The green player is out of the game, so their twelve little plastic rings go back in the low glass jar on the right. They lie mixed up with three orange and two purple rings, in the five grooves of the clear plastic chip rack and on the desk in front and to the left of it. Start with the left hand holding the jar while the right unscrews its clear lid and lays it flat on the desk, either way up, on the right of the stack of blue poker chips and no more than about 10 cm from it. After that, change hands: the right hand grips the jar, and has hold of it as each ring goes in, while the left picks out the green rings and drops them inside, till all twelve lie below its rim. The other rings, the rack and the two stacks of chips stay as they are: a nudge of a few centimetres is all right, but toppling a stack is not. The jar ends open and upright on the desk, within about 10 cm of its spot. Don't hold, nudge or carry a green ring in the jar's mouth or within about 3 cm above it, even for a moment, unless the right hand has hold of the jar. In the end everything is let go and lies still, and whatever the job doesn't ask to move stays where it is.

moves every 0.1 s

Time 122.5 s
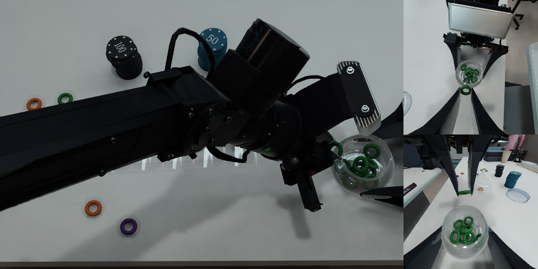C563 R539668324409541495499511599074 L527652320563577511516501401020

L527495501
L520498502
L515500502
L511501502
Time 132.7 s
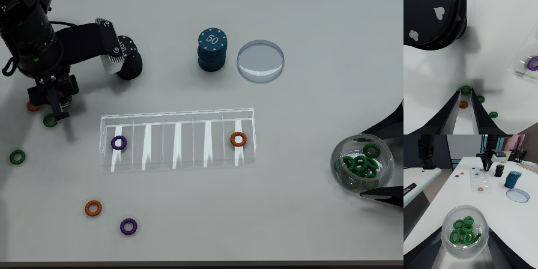C563 R539668324409541495499511599074 L440666352497600498530499405020

L504468498
L508462500
L519467496503500498490
L530476493503501496490
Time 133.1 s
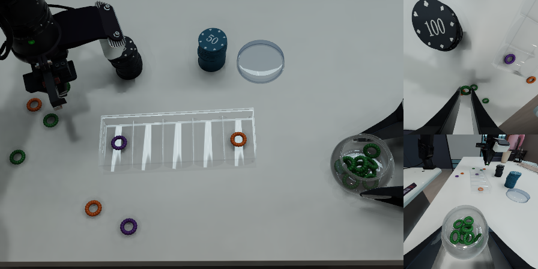C563 R539668324409541495499511599074 L444656351498600498529498404020

L536486491504501493490
L537490491504500491490
L537490493505500490490
L538490494506500489490
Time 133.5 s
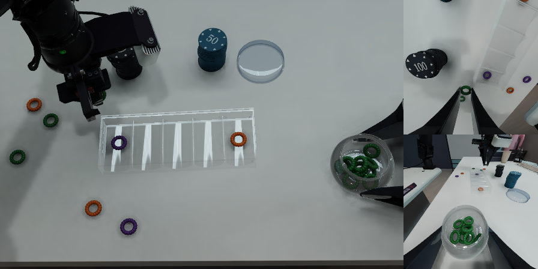C563 R539668324409541495499511599074 L457655345507600499526497404020

L538490494506500488490
L539490494506500487490
L539490495506501487490
L540490494506501486490
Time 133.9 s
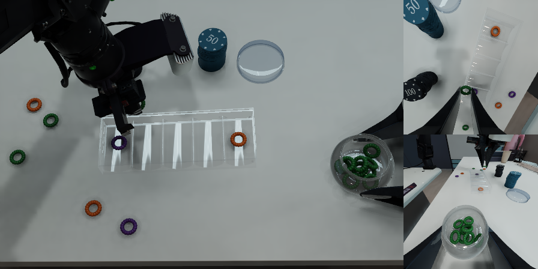C563 R539668324409541495499511599074 L469654341521598502524497403020

L540490495506501486490
L540489495506501486490
L540489495506501485490
L540488494506501485490
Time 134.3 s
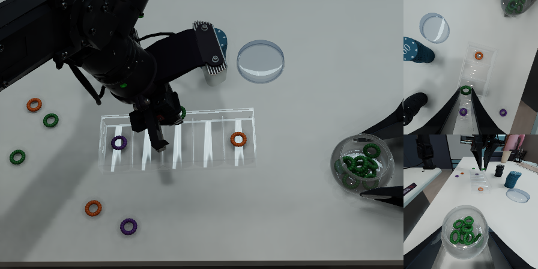C563 R539668324409541495499511599074 L482654336535594505521497402020

L541488494506500485490
L542487495506500485490
L541487495506501486490
L541487495506501486490
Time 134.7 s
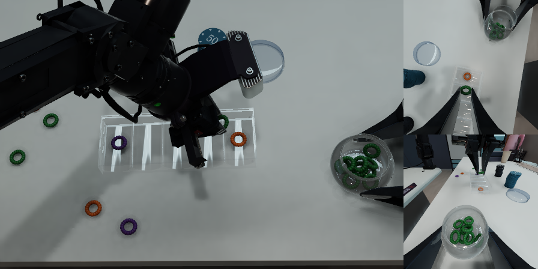C563 R539668324409541495499511599074 L495654332548587508519498402020

L541486494506501486490
L542485494506501486490
L541485495505500487490
L541485495505500488490
